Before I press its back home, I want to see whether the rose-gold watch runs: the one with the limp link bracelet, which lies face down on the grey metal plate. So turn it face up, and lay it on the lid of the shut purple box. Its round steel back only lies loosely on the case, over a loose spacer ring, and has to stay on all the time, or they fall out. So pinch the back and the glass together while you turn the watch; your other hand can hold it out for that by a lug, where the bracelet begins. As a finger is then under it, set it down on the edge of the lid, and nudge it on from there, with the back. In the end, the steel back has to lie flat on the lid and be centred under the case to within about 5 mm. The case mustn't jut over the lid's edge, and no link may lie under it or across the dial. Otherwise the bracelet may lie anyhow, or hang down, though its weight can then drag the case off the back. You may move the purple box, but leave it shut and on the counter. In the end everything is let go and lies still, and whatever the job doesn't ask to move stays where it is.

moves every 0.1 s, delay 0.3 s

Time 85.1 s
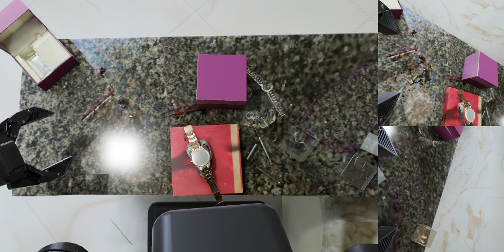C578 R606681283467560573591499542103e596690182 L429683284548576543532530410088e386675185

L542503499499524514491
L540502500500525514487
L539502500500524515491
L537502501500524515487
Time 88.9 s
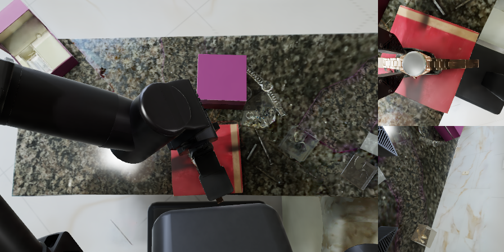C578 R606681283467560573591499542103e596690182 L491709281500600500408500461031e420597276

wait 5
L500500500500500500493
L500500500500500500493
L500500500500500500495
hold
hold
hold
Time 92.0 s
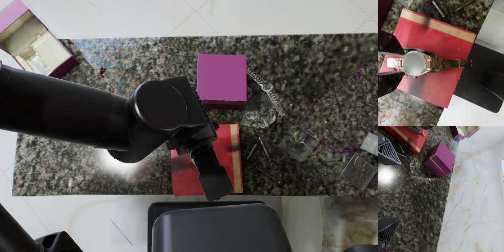C578 R585679284437556554576532556081e609683191 L491704281500600499408499461027e418595274

R440492500479491521491e528463525 L501476503501505500490
R437493500477492522488e527460522 L501476505501506499490
R439494501475494522492e525456519 L501476507501507499490
R444500501475496520488e520459517 L500477510501510499490
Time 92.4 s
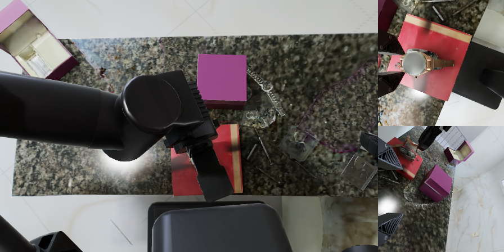C578 R568677286420548536560556557066e619671196 L491695280499600499406498465027e415592270

R452509500477498516491 L501478513501512499490
R455509498480499515488 L500481516501513500490
R455508498482500514491 L500484518501514500490
R454507497482501514490 L500488520500516499490e497516510
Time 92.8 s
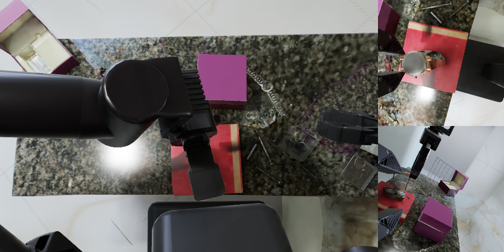C578 R544674287406529520534585540054e626658203 L491686283499600499402499480027e412592269

R453507496482502514493 L500491522500518499490e499518513
R454508496485504512500 L500496521499516499490
R453508495487505511500 L500497520499515500490
R456506494490506509500 L501498517500514500490
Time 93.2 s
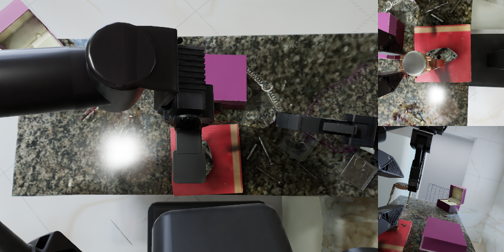C578 R526675289402511518514598517042e629651211 L490681291499600501400499505027e412596271

R459507493492507505500 L501499516500512499490
R467506493495506503500 L501499512500509500490
R471512488496503499500 L501500510500507500490
R480508490496502499500 L501500506500505500490
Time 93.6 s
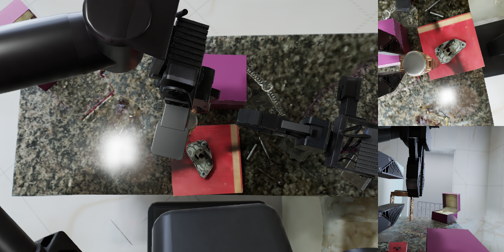C578 R511676291404499528501600505041e630643221 L490680298500600500403500524027e413600275

R487504493497501500500 L501500504500503500490
R494502497 L501499502
R498501497
hold
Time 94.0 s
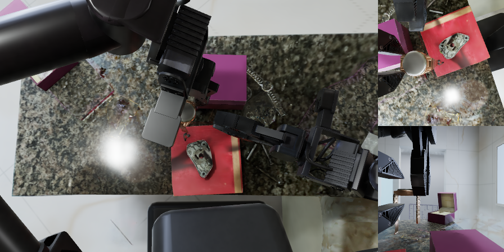C578 R501678290406500534500600500041e627630237 L490680301500600500406500534027e416602277

hold
hold
hold
hold
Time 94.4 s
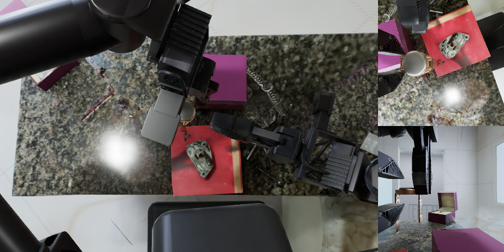C578 R500678289406500534500600500041e627630239 L490680301500600500406500534027e416602277

hold
R497500501
R495500501
R489500501
R485500503
R483500501
R485500501
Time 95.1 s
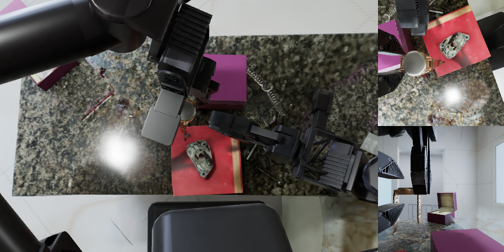C578 R499678290406500535500600500041e626630242 L490680301500600500406500534027e416602277

R488500501500499500491
R490500501500500500491
R493500501499500500488
R495500499499499500492
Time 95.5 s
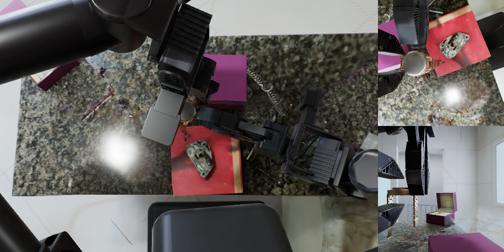C578 R493678292406500534500600500038e621628250 L490680301500600500406500534027e416602277

R497500499500499500486
R499501499500500500489
R500501500500500500493
hold
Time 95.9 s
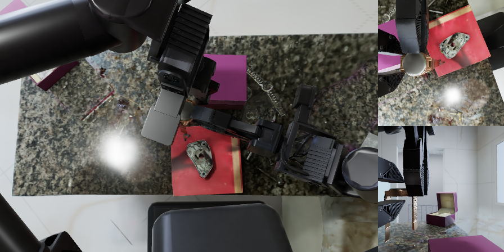C578 R491678292406500534500600499025e620628253 L490680301500600500406500534027e416602277

hold
hold
hold
R500500500500500500481
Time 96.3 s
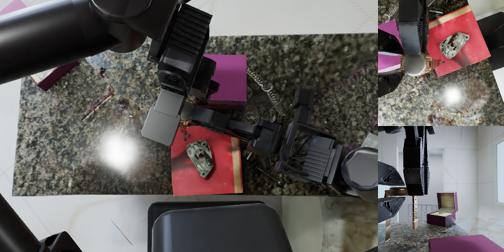C578 R491678292406500534500600499018e620628253 L490679301500600500406500534027e416602277

R500500500500500500481
R500499500500500501486
R500499500500500501486
R499499500500500500486
hold
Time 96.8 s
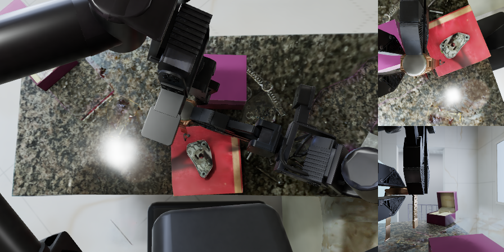C578 R491678292406500534500600499015e620629253 L490679301500600500406500534027e416602277

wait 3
L500500500500500500518
L500500500500500500518
L500500500500500500514
L500500500500500500506
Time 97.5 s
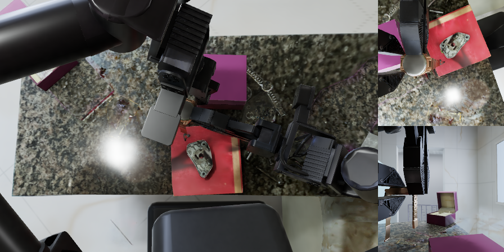C578 R491678292406500534500600499015e620629254 L490679302500600500406500534028e416602277

hold
hold
hold
hold
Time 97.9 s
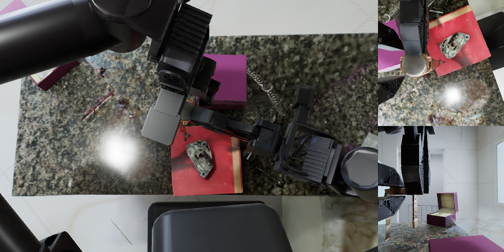C578 R491678292406500534500600499015e620629254 L490679302500600500406500534043e416602277

L500496500
L500491500
L493481501
L487474501
L473480503501498499500
L461488504501496499500
R501500500505500499490 L454494503500492500500
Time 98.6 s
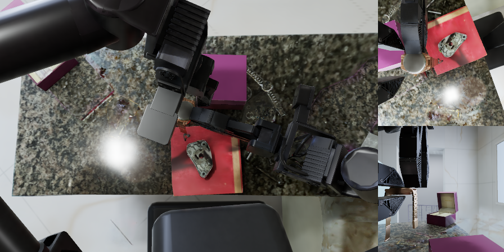C578 R491678292406500534500600499015e620629254 L488675301499600499406499535043e414601276

R502500500510500497490 L454495501500490500500
R504501499519499494490 L456495501500487500500
R506500499527498491490 L457495502500485499500
R509502501536498488490 L463496501501487499500
